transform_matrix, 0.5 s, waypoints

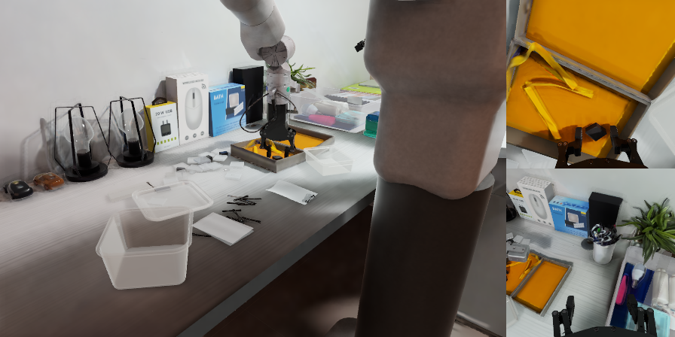R 366 -434 280, 77 30 -56, 39 -92 4, 70. L 392 -88 31, 2 -5 -100, -91 -42 0, 39. Camera -161 605 361, 62 -68 -39, -73 -68 0
right matrix: 0.501 0.385 0.775 0.366 0.248 -0.922 0.298 -0.434 0.829 0.043 -0.558 0.280; gripper: 0.070
left matrix: 0.416 -0.909 0.023 0.392 -0.908 -0.416 -0.051 -0.088 0.056 0.001 -0.998 0.031; gripper: 0.039

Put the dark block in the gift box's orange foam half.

left matrix: 0.348 -0.937 0.031 0.407 -0.936 -0.349 -0.048 -0.081 0.056 -0.012 -0.998 0.056; gripper: 0.032
